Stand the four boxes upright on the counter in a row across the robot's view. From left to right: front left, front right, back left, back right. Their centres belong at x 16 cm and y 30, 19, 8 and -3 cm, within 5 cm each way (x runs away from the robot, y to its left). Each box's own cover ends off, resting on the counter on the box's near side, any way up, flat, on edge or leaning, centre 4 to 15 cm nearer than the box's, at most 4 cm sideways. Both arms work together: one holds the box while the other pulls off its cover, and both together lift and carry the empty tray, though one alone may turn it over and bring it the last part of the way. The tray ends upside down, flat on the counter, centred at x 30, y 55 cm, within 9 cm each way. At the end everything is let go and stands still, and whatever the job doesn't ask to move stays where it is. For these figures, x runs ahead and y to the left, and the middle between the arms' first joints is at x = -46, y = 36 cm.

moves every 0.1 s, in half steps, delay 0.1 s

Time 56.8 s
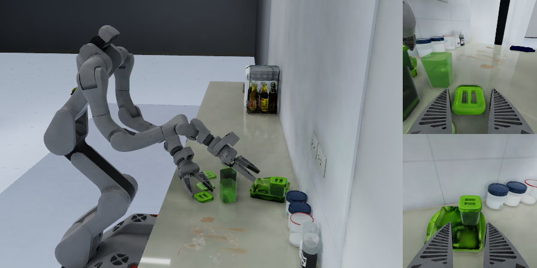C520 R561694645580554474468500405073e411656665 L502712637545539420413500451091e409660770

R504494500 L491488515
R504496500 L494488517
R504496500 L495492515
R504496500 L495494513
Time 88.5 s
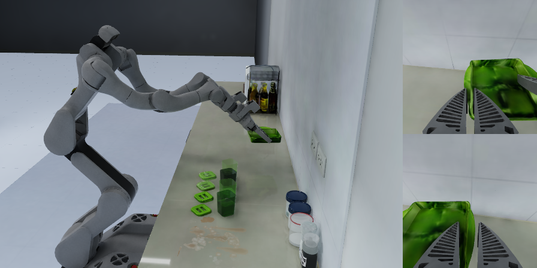C520 R585680721574567504505500400040e448621684 L574679759574567502503500400014e442641793

R488482497
R474462497
R459462494
R451466491
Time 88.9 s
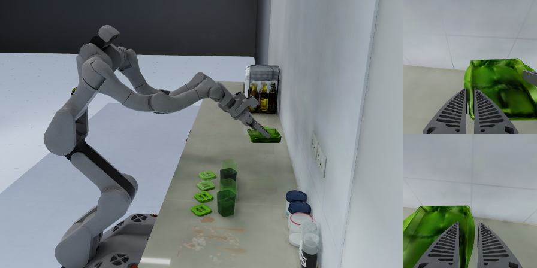C520 R582673720575566504505500400040e446623683 L574679759574567502503500400014e442641793

R448478485500500500540 L500498500502502500490
R446490481500500500540 L500498500504504498490
R445498471500500500532 L504490496512512495490e501484534
R444498465500500500515 L504484496519516492490e504474546
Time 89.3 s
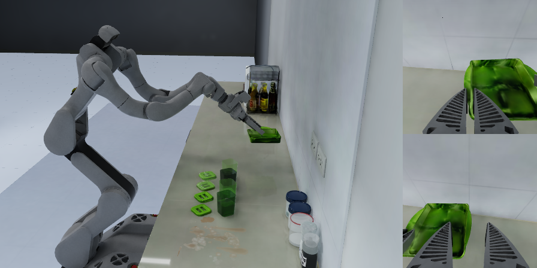C520 R573666717576565504505500400079e441631681 L574679758575566502500503400014e443640795

R446500459500500498507 L506476499523520490490
R448500459 L508472497527524487490
R452504456500500498500e456538498 L510472503529522485490
R456502458500500496500e456536500 L510470503529522485490
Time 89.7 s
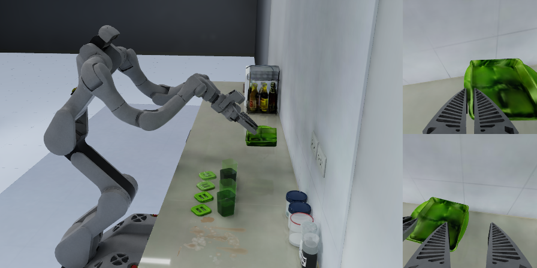C520 R563663709577563504505500400089e434639678 L574676754579561499484520403014e444634804

R452506464 L510470501531522487490e516448545
R454504458502500498500 L512470501533520487490e520444540
R453504452502500496500 L514466503531520485490
R451506449500502496500 L514466501531520485490
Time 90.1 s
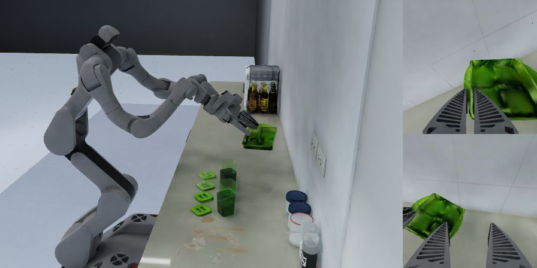C520 R555661701580560505505501400089e426646676 L574673752583555498471542414014e447625811

R449508447500502496500e455534468 L512470499531518487490
R449506447500500496500 L512472495529518489490
R448508443498500496500 L511474493529516489490
R448508443498502496500 L512474495529516487490
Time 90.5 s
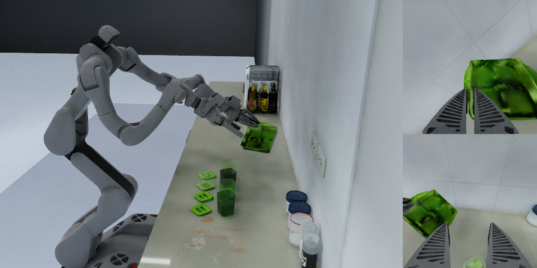C520 R545660691582557505505501400089e417653669 L575670750587550497463561430014e450618814

R446508445500502496500 L511476491529516489490e521456506
R445510447500500496500 L511472493529516489490
R441510451500500496500 L515462492531516487490
R439510454500502496500 L513468491533516487490
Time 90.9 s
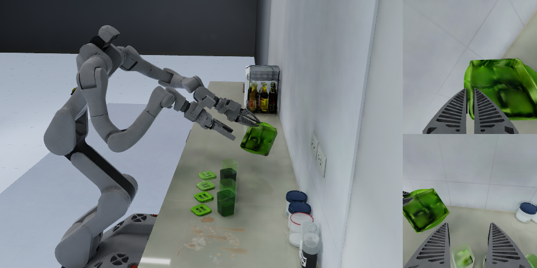C520 R535660681585553504505500400089e407658660 L575668747589545496459577450014e454610814

R440512458500502496500 L511472487533516489490
R440512458500502496500 L511472487533516489490
R437510454500502496500 L513470487535516489490
R437512456500502496500 L513470487535516489490
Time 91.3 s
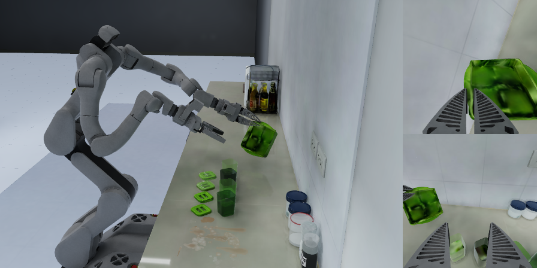C520 R524660672587549504504500400089e391660650 L576667744591541496460588476014e459604812

R438514458500504496500 L514468483533514487490
R436514458500504496500 L512470483533514487490
R434514460500504496500 L510474483533514489490
R432516462 L514472483535514489490
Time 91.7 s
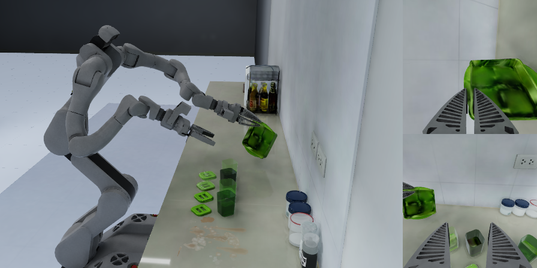C520 R512659664589545502502501400089e371658640 L576665740593536495464593503014e464597807

R432516462500502498500 L514472481535514489490
R432516462500504496500 L514472479533514489490
R428522467500504498500 L514474479533512489490
R429522469500504498500 L512478479535512489490
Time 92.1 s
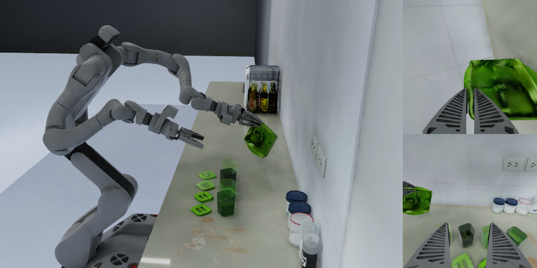C520 R500660656591540499499500400089e348648634 L577665737594533494470590531014e469590799

R430522467500504498500 L511484473535514489490
R430522467500504498500 L511488471535514489490
R439520472 L511494471535514489490
R450522477502504500500 L509500469535514489490
